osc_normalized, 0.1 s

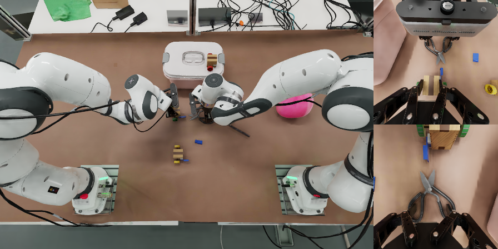R 373 -64 1, -1 0 -100, 99 12 -1, 82. L 373 111 55, 5 -42 -91, -99 -12 0, 43. Camera -8 36 932, 32 1 -95, -1 -100 -1

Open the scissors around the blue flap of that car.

[0.000, 0.000, 0.000, 0.000, 0.000, 0.000, -0.96, -0.008, -0.016, 0.008, 0.000, 0.000, 0.000, 0.90]
